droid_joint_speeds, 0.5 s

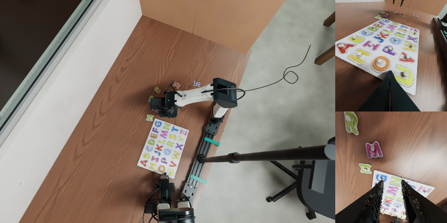R joints 21 94 59 -49 1 91, 283 -152 83, 10 0 -100, -94 -34 -9, 37. L joints 26 94 9 -12 62 89, 155 165 19, 34 -81 -47, -89 -44 13, 0. Camera 166 119 1115, 11 -27 -96, -92 -39 0

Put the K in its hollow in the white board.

[-0.40, -0.03, -0.08, 0.07, 0.00, -0.24, 0.60, -0.01, 0.00, 0.00, 0.01, 0.00, -0.02, 1.00]
